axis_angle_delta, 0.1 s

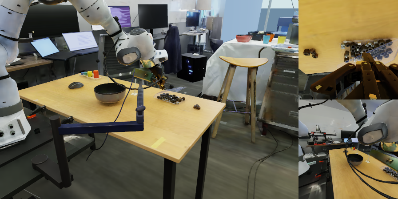R 621 -359 112, 48 -9 -87, 19 98 0, 0. Camera -316 -940 501, 75 53 -39, 58 -81 0

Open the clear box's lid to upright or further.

position: 0.3 -0.3 -0.3; rotation: 0.55 -0.27 0.79 0.7; gripper: 0.0
